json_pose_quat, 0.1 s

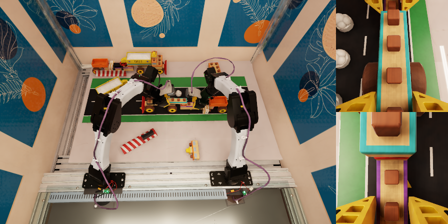R 400 -158 53, -1 50 -86, 100 0 -1, 31. L 399 -9 90, -2 -68 -73, -100 0 2, 31. Camera -166 -1 943, 50 -1 -87, -1 -100 0
{"right": {"position": [0.400, -0.158, 0.053], "rotation": [0.190, -0.682, -0.683, -0.179], "gripper": 0.031}, "left": {"position": [0.399, -0.009, 0.090], "rotation": [0.264, 0.659, -0.658, 0.253], "gripper": 0.031}}

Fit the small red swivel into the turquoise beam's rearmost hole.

{"right": {"gripper": 0.000}, "left": {"position": [0.399, -0.008, 0.085], "rotation": [0.263, 0.659, -0.658, 0.254], "gripper": 0.000}}
